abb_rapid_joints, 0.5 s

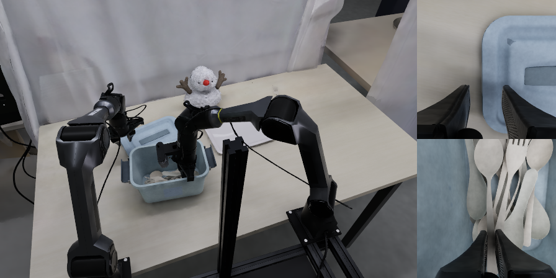R joints 50 116 -84 7 58 -38, 246 31 81, -3 12 -99, 100 -7 -4, 8. L joints -15 124 -94 7 52 -32, 465 206 70, 24 4 -97, 26 -97 2, 34. Camera -323 118 838, 66 -20 -72, -29 -96 0
T_ROB_R: MoveAbsJ [50.5,115.9,-84.4,6.7,58.4,-37.8], vmax, fine, tool0;
T_ROB_R: g_MoveTo 8.2;
T_ROB_L: MoveAbsJ [-14.6,123.9,-93.5,6.7,51.7,-32.1], vmax, fine, tool0;
T_ROB_L: g_MoveTo 34.4;

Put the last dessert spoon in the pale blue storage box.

T_ROB_R: MoveAbsJ [50.8,116.6,-84.7,5.8,55.2,-37.0], vmax, fine, tool0;
T_ROB_R: g_MoveTo 27.4;
T_ROB_L: g_MoveTo 35.1;
